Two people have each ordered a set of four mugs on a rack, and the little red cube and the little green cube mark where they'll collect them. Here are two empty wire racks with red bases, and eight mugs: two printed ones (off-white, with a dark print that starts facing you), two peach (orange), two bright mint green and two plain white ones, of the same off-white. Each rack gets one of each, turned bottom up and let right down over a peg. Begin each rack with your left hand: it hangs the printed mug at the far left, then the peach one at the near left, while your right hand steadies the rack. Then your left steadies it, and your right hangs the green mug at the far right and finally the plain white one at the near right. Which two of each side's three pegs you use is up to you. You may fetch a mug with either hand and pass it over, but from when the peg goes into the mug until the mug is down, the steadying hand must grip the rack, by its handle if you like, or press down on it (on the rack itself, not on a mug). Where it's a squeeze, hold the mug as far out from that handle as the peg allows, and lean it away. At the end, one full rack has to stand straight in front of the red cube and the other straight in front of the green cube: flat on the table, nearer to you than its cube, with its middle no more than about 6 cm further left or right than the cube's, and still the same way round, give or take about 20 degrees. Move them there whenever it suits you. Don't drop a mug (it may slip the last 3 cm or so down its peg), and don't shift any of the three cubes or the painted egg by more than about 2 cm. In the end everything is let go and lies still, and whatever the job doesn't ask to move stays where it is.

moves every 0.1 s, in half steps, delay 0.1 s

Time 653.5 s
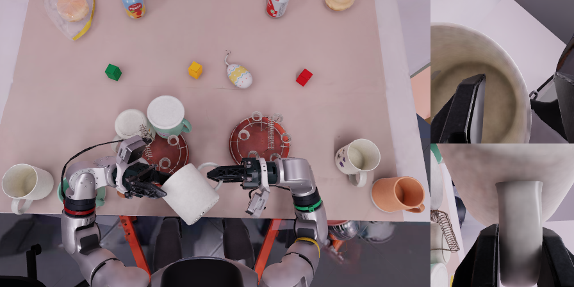C575 R498652270400499495500400504018e560678243 L481642262586455474449432448039e427671239

R529496472 L477512516
R531494466 L474512516
R515496481487502498490 L478514528506488509467
R498498499473504496490 L481518538510474517467
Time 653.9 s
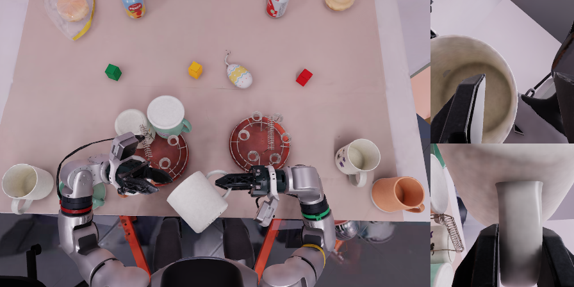C575 R502652266400500495500400506018e564678239 L477643265586455475449431448032e427670239

R489502516461508493490 L481518545514466522481
R486510520458508490490 L480516547517464521500
R486512520456508489490 L479518548517464524500
R487512518458508490490 L478518546517466524500
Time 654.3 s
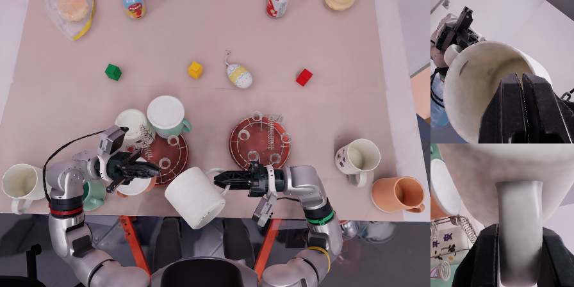C575 R501653268400503500497404527018e567676237 L474646272594468490469431435003e424667238

R487512518458510490490 L478520546518468527500
R487514518460510491490 L478518546518470530500
R487516518460510491490 L479520544519470533500
R489516516461512490490 L480522542519472533500
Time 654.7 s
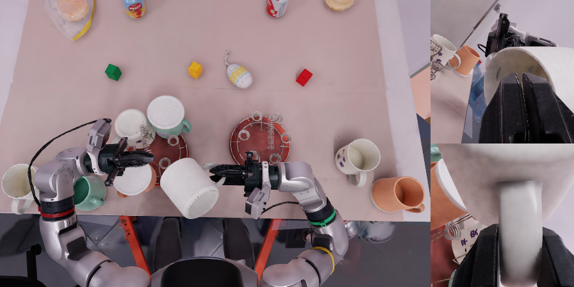C575 R499655271400509504494413549018e569674237 L470649279598481504490434426003e423664237

R490516515459512489490 L485524543520476534500
R490516515459512489490 L488524542521478536500
R489516512459512489490 L490528542520478538500
R490516510462514488490 L490530539520480538500
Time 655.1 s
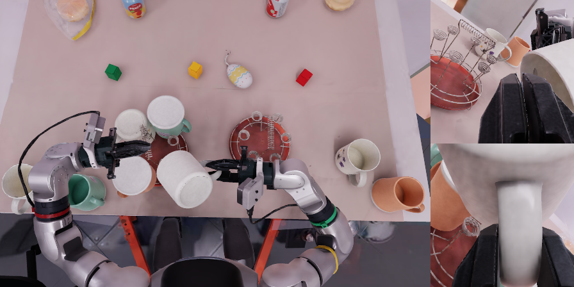C575 R496658275402517509494430572018e570670239 L467653287598502519517445418003e422661237

R490514508462514488490 L491526538520482538500
R490510508461512490490 L489524536521482539500
R491510506461514490490 L487524532523484538500
R493510507461514490490 L486522531524486539500
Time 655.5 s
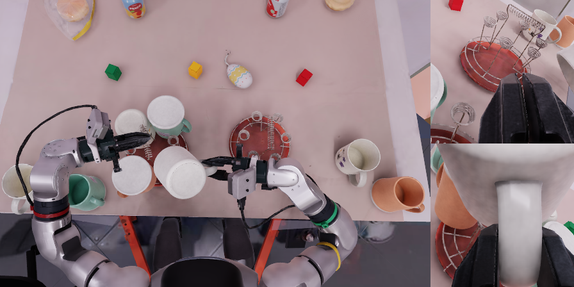C575 R494660277404525512497450587018e570666242 L465658293593521531537460416003e422659237

R495512507461516490490 L488522528526488540500
R497508508462516491490 L490524525525490542500
R498510506462516488490 L492530521526494540500
R498508506464516489490 L494536520526496540500
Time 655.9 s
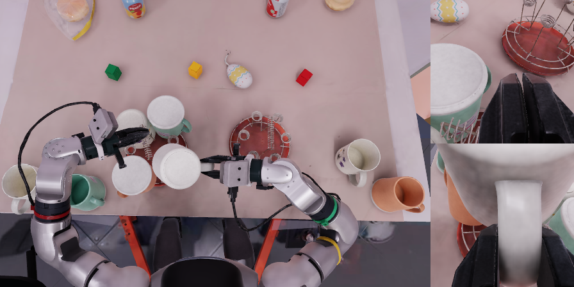C575 R493661278407533514503470595018e569662245 L464662297585534540548479415003e421658237

R501506506470514491490 L499540516519498528500
R502504504479510495490 L502540511510498517500
R502498504488506496490 L504536508505500506500
R499494504491504499490 L505530506505500503500
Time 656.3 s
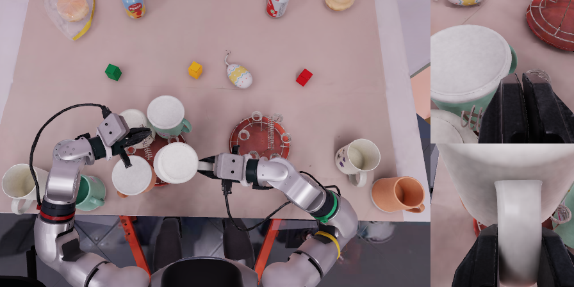C575 R492664278411543514510489599018e567659248 L464670299578544545552496415003e421660236

R499492504494504501490e490502510 L504524505
R499492504494502501490 L504518505
R501488506 L504514505
R502486508499504502490 L504514505
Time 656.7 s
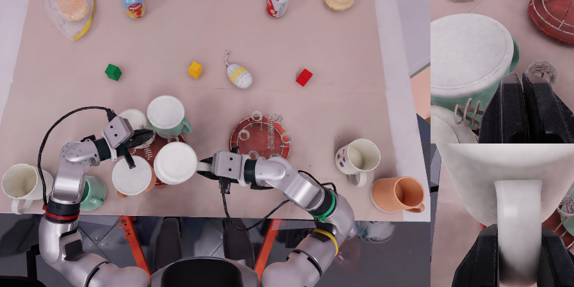C575 R492665277412546513511494599018e566659249 L465674300578543546552497414003e422662236

R501486506 L502518504502500504500
R499486504499502502490 L501524503
R498486506 L499524502
R500486507 L497524501495498504500
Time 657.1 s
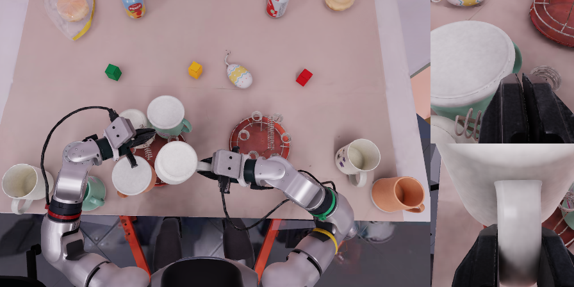C575 R492665277413547513513497599018e566659250 L466674301578541546551501414003e422663236

R500488507 L496524499492498504500
R501488506 L496524499492496504500
R499488504 L496522499492496504500
R499490504 L496520499495498504500
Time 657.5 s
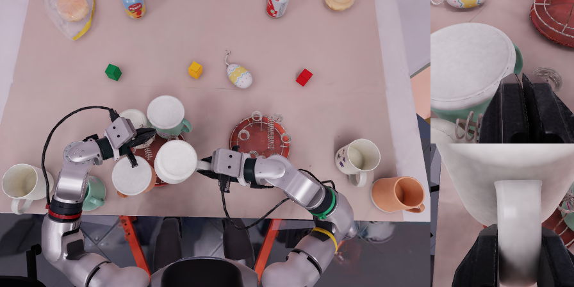C575 R492664278413547513513497599018e565658250 L466674301579541547550502414003e422663236

R501494506 L496520499493498503500
R501496503 L496520499493498503500
L494522498492498504500
L496520499492498504500
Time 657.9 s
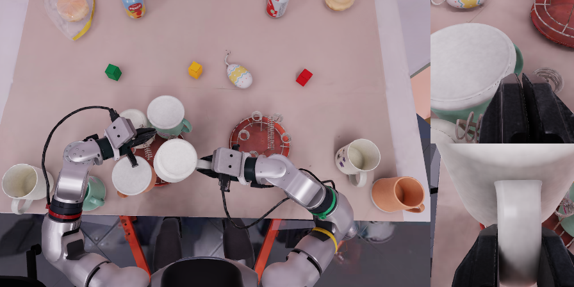C575 R492663278412546513513496599018e565658250 L466674301579541547550502414003e422663236

L496522499494498505500
L494522498495496504500
L494520498495496504500
L494520498493496503500
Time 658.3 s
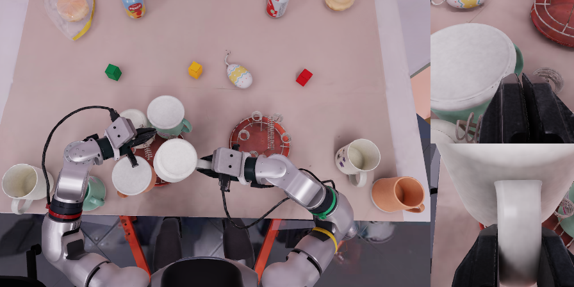C575 R492663278412546513513496599018e565658250 L466674301578541547550502414003e422663236

L495520497492498504500
L495520497492498504500
R500506500 L494520498492498504500
R502512501501502503490 L494520498492498504500
R500518500 L494520498493498503500
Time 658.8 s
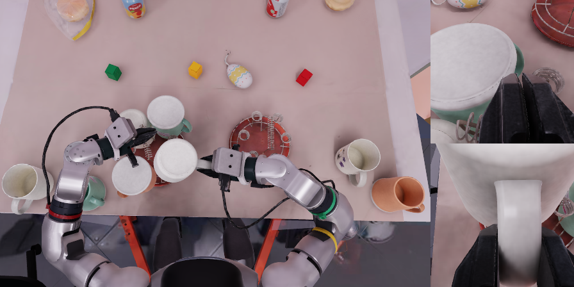C575 R492664278412546513513497599018e565658250 L466674301578541547551502414003e422663236

R500516500 L494520498493498503500
R499512502 L494520498493496503500
R498516499 L494522498492496504500
R498518499501498503490 L494520498492498504500
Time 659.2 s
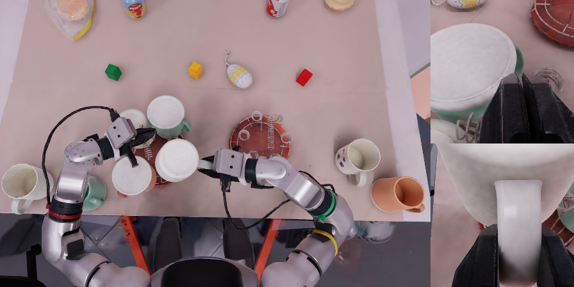C575 R493666279412545515515496599018e566661249 L466674301578541547550502414003e422663236

R498520496 L494520498492498504500
R497518498 L494520498493498503500
R495516497 L494520498493496503500
R493516495501498503490 L494520498493496503500
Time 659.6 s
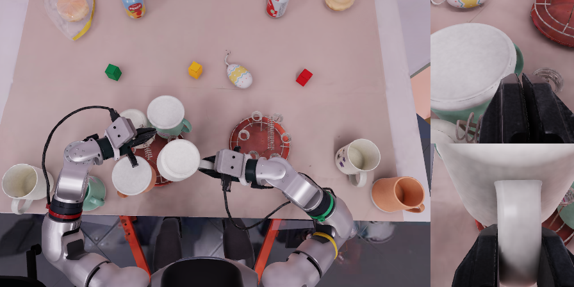C575 R493669279411544515515496599018e567663247 L466674301578541547550502414003e422663236

R495518494 L494520498493498503500
R495520494 L494520498492498504500
R495518497 L494520498492498504500
R493518495501498503490 L494520498492498504500
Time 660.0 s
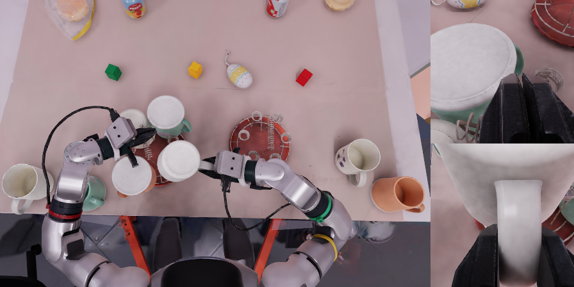C575 R493672279411543516516496599018e567665246 L466674301578541547550502414003e422663236

R493518495 L494520498493496503500
R493520495 L494520498493496503500
R492518494 L494520498493498503500
R491518496 L494520498493498503500
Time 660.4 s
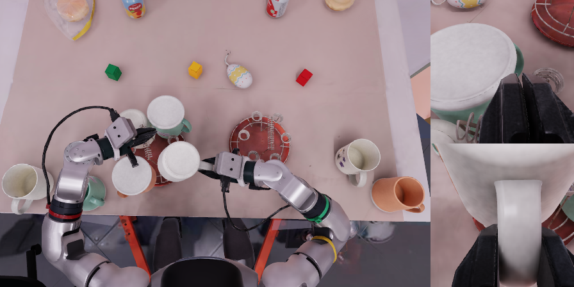C575 R492675279411542516516496599018e567667245 L466674301578541547551502414003e422663236

R491518496 L494520498493498503500
R492520497 L495520497492498504500
R493518495 L494522498492496504500
R488516496499498494490 L494520498492496504500
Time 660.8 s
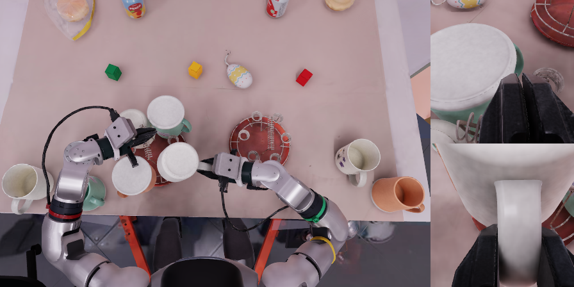C575 R492677280411542516516496599018e567668245 L466674301578541547550502414003e422663236

R485514497499498487490 L494520498492498504500
R484516499496498481490 L495520497493498503500
R487520498495500479490 L494520498493498503500
R491520496493500485490 L494520498493498503500
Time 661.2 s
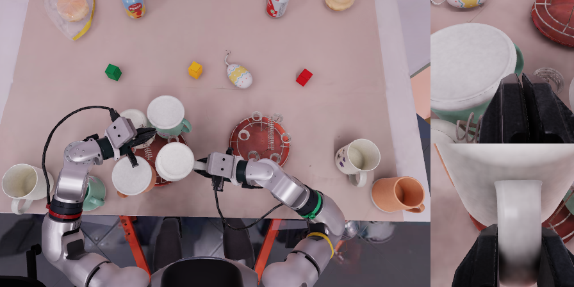C575 R490679281414549516515493599018e564667248 L466674301578541547550502414003e422663236

R492522494492498487490 L494520498492498504500
R495522497494498488490 L495520497492498504500
R493522495496498488490 L494520498492496504500
R495524497496500488490 L494520498493496503500
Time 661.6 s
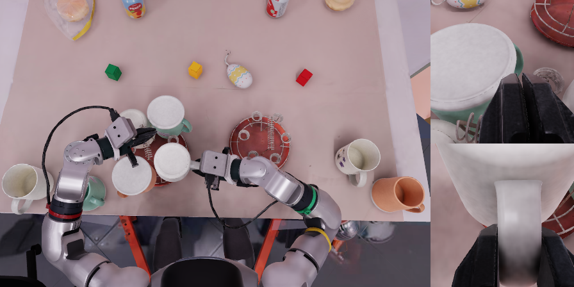C575 R489681281418556515514495599018e562665251 L466674301578541547550502414003e422663236

R494522498496500488490 L494520498493498503500
R496520499498500489490 L494520498493498503500
R498520499497500491490 L494520498493498503500
R498520499497500493490 L494520498492498504500
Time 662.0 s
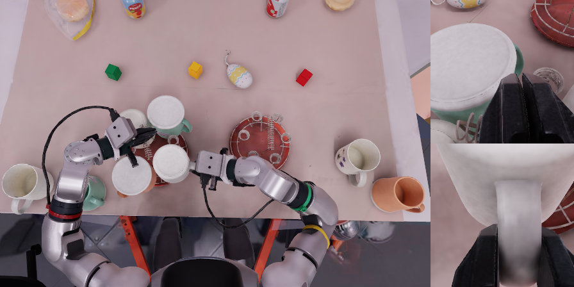C575 R488684280422561514514496599018e560664253 L466674301578541547550502414003e422663236

R498520499496500495490 L494520498492496504500
R498520499498498496490 L494520498492496504500
R497520498498498496490 L494520498493496503500
R497520498498498496490 L495520497493498503500
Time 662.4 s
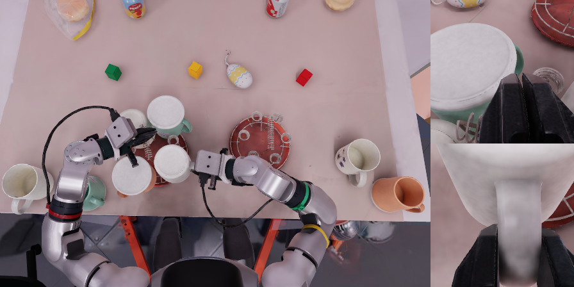C575 R488687281424564513515497599018e559665253 L466674301578541547551502414003e422663236

R495520497 L495520497493498503500
R495520497497498498490 L494520498493498503500
R496520495 L494520498493498503500
R496520495496498499490 L494520498493498503500
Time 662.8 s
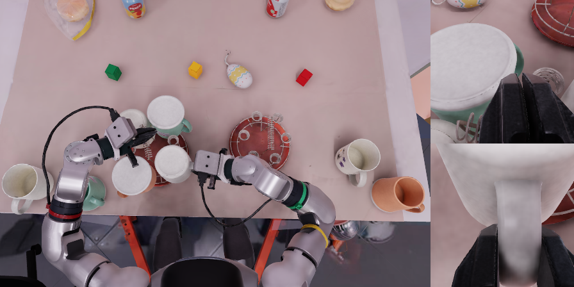C575 R488691281426566513515498599018e559665253 L466674301578541547551502414003e422663236

R496520495 L494522498492498504500
R495520497494498501490 L495522497492498504500
R495520494 L494522498492496504500
R495518494 L494520498492496504500
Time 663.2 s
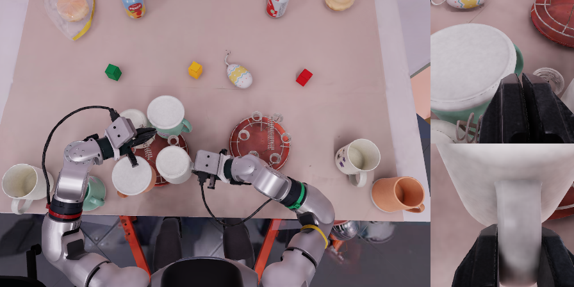C575 R488694282426566511516501599018e559667253 L466674301579541547550502414003e422663236

R495518494 L494520498492498504500
R495518494498496503490 L495520497493498503500
R495518494 L494520498493498503500
R495518494 L494520498493498503500
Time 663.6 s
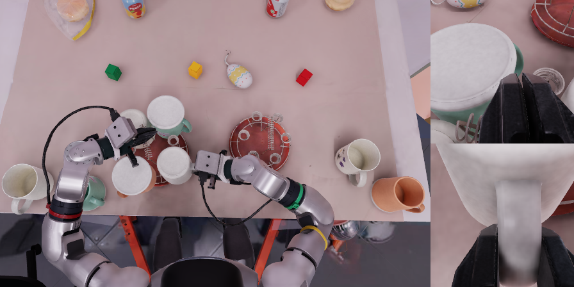C575 R488696282425565511515502599018e559668252 L466674301578541547550502414003e422663236

R496516492 L494520498492496504500
R497514491 L494520498492496504500
R498514489 L494520498492498504500
R498514489 L494520498493498503500
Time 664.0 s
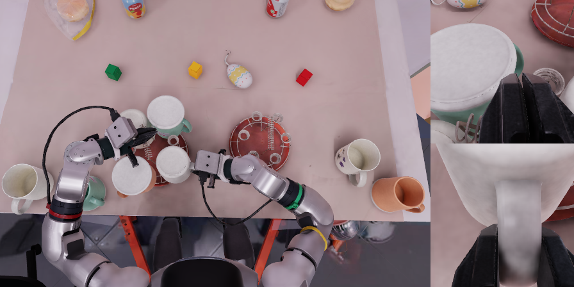C575 R488697282424564511515501599018e559669252 L466674301578541547551502414003e422663236

R500500500500500500490 L494520498493498503500
L494520498493498503500
L494520498493496503500
L494520498492496504500
R500500500500500500518 L494520498492496504500
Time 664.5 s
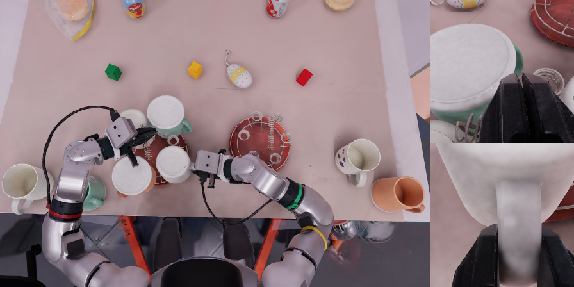C575 R488697282424564511515501599018e559669252 L466674301578541547550502414003e422663236

R500500500500500500518 L492520497493498503500
R500502500500500500514 L492520497493498503500
L492520497493498503500
L494520498492498504500
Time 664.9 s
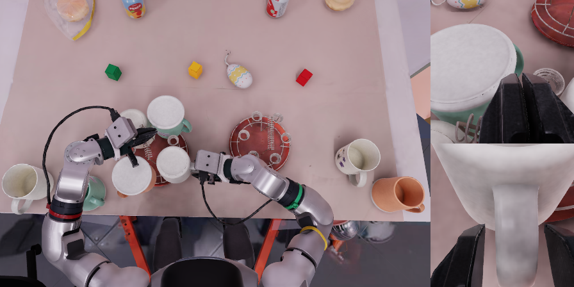C575 R488697282424564511515500599035e559669252 L466674301578541547550502414003e422663236

L494520498492498504500
L494520498492496504500
L492520497493496503500
L492520497493496503500
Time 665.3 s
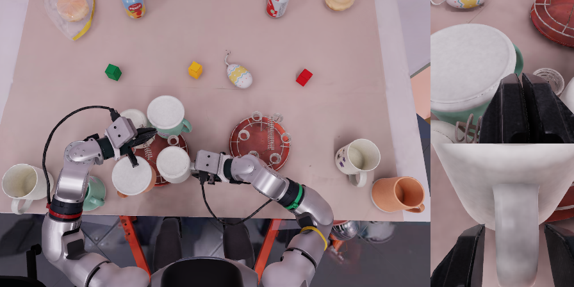C575 R488697282424564511515501599035e559669252 L466674301578541547550502414003e422663236

R515474496 L492520497493498503500
R529448493 L494520498492498504500
R525452493 L494520498492498504500
R521446498503506509500 L488488496496498502500
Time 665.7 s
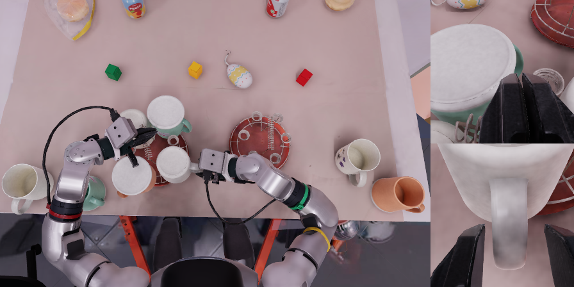C575 R490694283424564512516500599035e561667251 L466674301578541547550502414003e422664236

R527438504504516515500 L480454494497500501500
R524438514508528520500 L492450487502490490500
R515450520508534523500 L513452482512484476500
R513460524508538523500 L524472473509476472500
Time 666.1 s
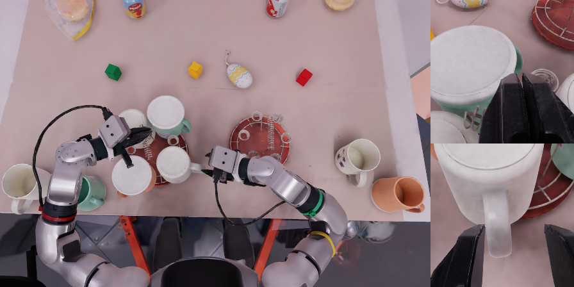C575 R495683284421557523527499596035e565665248 L464670299577540549554498416003e421662234

R516462526508538523500 L525472471509472472500
R524464529508540520507 L517474473508468474500
R530466531507542517507 L509476477506466477500
R538464529507542517500 L500480486504464481539
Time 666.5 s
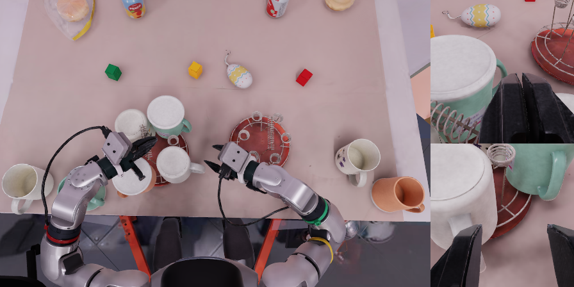C575 R499678289423545545550499586040e566670244 L467669294572527564568489427003e420669226

R544464528506540516500 L496484492501462484539
R552460531509540516500 L488488499500462486524
R556456532509542516500 L485490504497462486505
R560454529510542517500 L484492513497460486500
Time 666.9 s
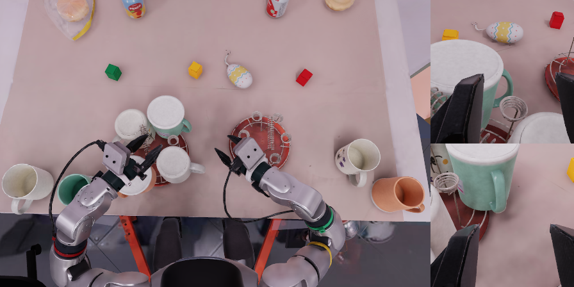C575 R507672295434536566571501570041e567673240 L466666293558520579581482445041e423675222

R558454528509540518500 L484492516497460486500
R554464523505540521500 L487492518496462488500
R552472519500540524500 L492494519496462488500
R550484513495538525500 L494498513495462487500
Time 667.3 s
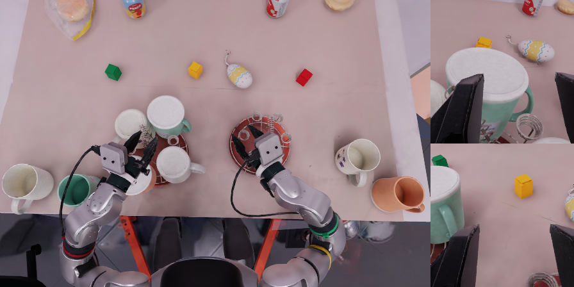C575 R518665301450525583586508550041e568675238 L463664297538517591591474467041e426679223

R548494509493536524500 L495502507494462488500
R545506505488534524500 L497506498491464489500
R543512501486534524500 L496512492489464488500
R538518497484532523500 L496518485486466488500
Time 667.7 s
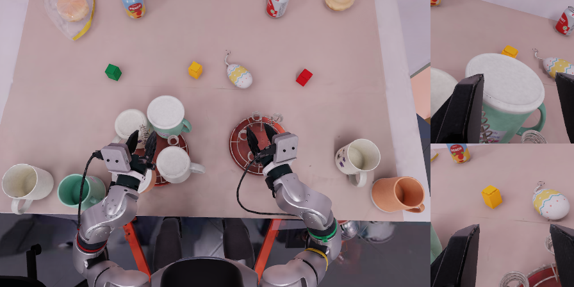C575 R526664303465523591593521530041e567678235 L462664298519518596594468488041e430682227

R532522493484526520500 L498518482486472488500
R525520493486520517500 L500516483488478492500
R517518493488516514500 L501516484490484493500
R510516492490512510500 L500514486492488494500
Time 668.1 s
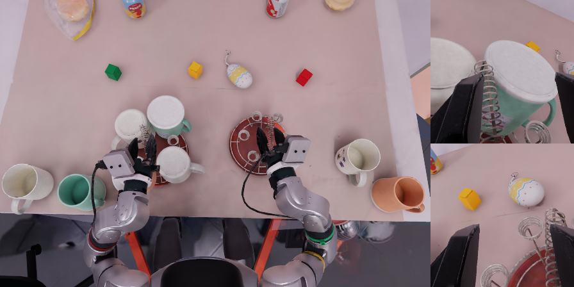C575 R534667302480528594593536508041e565681233 L460667295501526596591461510041e434685230

R507516490491508506500 L502512487492490494500
R506516492491506506500 L504512488492492494500
R506516492491506506500 L506512487493494495500
R506516492491506506500 L504512488493492495500
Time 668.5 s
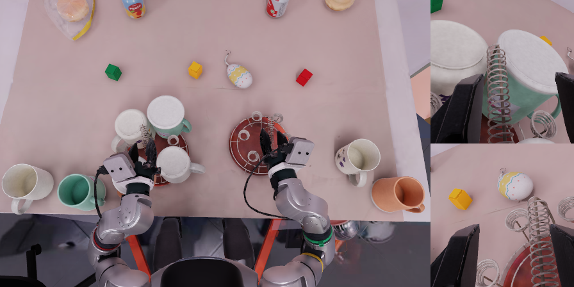C575 R536670301485532594591541500041e565682232 L460669293495531595589459518041e436686230

R503514492492506504500 L505510489495494497500e497498498
R499508494 L505506493e492496497
R496506495 L505502496
R493506495
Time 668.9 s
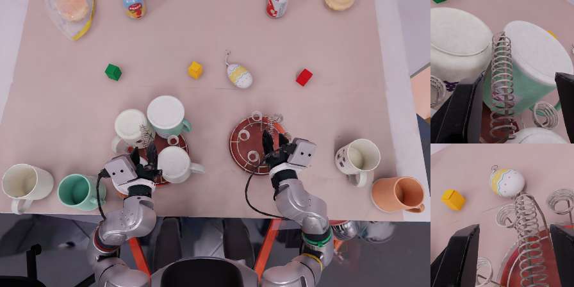C575 R538671301489534593590544495041e564683231 L460670291493534594588458522041e436686230

R493506495
R493506495
R493504495
R494504498
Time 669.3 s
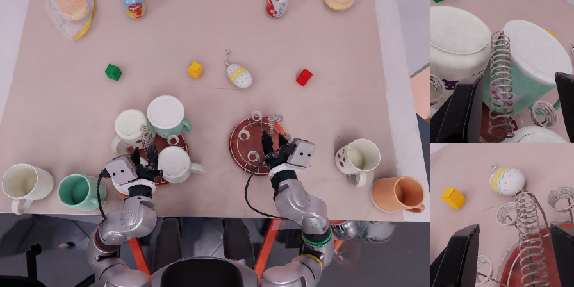C575 R537671300488535593590544495041e564683231 L460670291493534594588457522041e436686230

hold
hold
hold
hold
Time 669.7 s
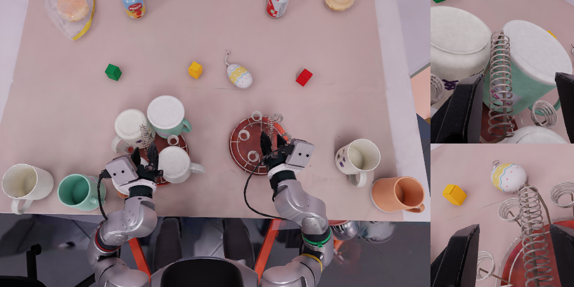C575 R537672300487536593590544496041e564683231 L460670291493534594588458522041e436686230

R500508510 L498510510
R498516520502498501500 L495520521501498498500
R497524532 L494528533
R496524534 L493526534
R497520529 L494522530
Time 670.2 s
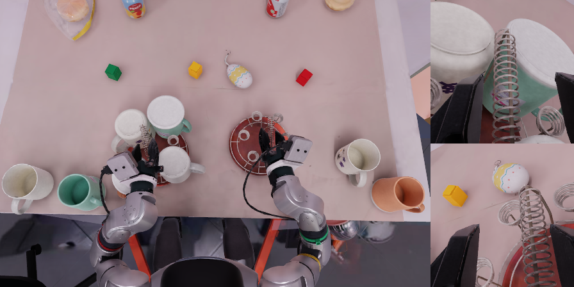C575 R536674304486535593589545497041e563684231 L460674295493534594587456522041e437688229

R497516525 L496516527
R497510522 L498510523
R498508520 L498506520
R497506518 L499502519
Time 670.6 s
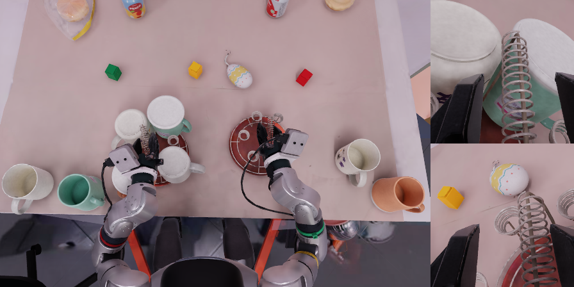C575 R535677308486535593590544497041e561685233 L459677299492534594587457523041e438688229

R497506515 L500500517
R496504517 L500500517
R496504517 L500500517
R496502512 L501498513
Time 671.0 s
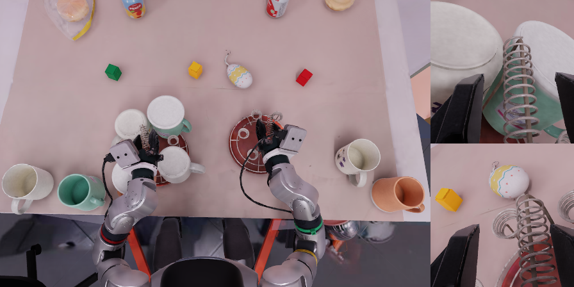C575 R535678311486535593590544497041e560684235 L459679302492535593587457523041e438688230

R498502506500498500460 L502496508501500498460
R499500502502498501460 L502494504501500498460
R499498502502500501474 L502494504501500498474
R502498501500500500483 L501492503503500499484
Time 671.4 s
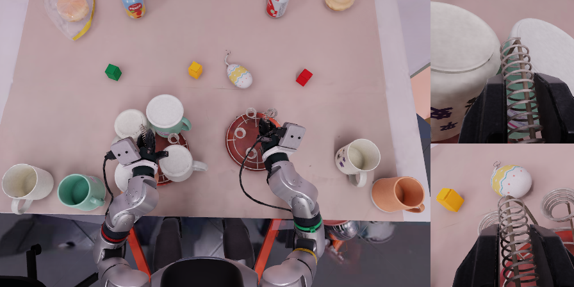C575 R534678311485535592590544497017e560684235 L459679303493535593587457523016e438688230

R502498501500502500483 L501492503503500499484
R502498501500500500483 L499494502503500499484
L499494502
L499494502
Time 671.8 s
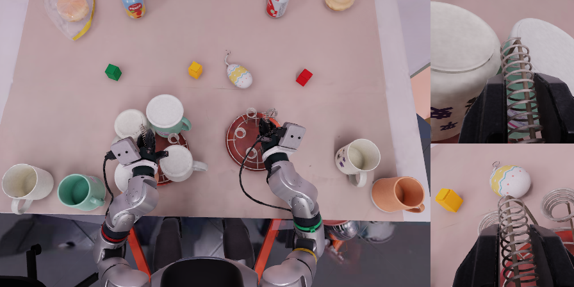C575 R535678312486535592590544497017e560684235 L459679303492535593587457523016e438688230

L499494502
L499494502
L499494502
L499494502
L499496502
L499496502
L499496502
L499496502
R500494500 L499486502
R500490500 L499476502
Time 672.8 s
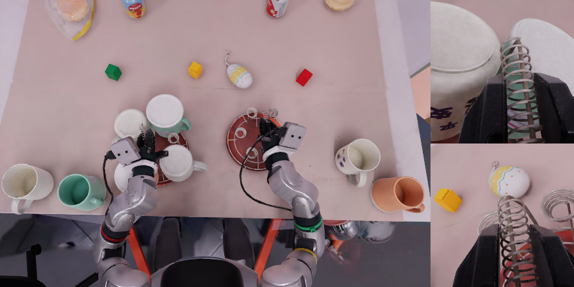C575 R535679312486535592590544497017e560684236 L459679303493535593587457523016e438688231

R498486499 L497454505
R497484501 L495432511
R496482499 L482436534508504496490
R496478499 L469454552506506495486
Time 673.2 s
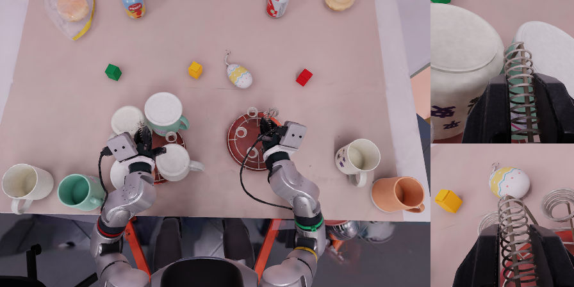C575 R535677312486536592590543497017e560683237 L457674304491537593588460524014e437685235

R491476496 L457476562503510495486
R487472494 L454480566505514496486
R470480484502500501490 L454472563509518494490
R457490478502502501490 L452466562510520492490
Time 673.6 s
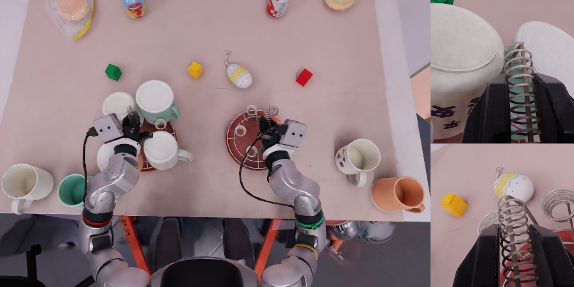C575 R534674311487536592590543496017e560682238 L451674313496540592590461521014e433679238

R445496474502504501490 L440462551512518494490
R442496475 L434460542512516494490
R453500477 L433456529513516492490
R459506479503502499490 L436452526516514491490
